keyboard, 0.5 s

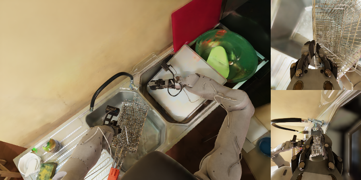R 87 1079 511, -96 27 8, 28 93 23, 24. L -101 1092 263, 22 88 42, 95 -10 -28, 3. Camera 1305, 0 91 40, 100 0 0

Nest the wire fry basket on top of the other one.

R> a1 r1 x1 L> x3
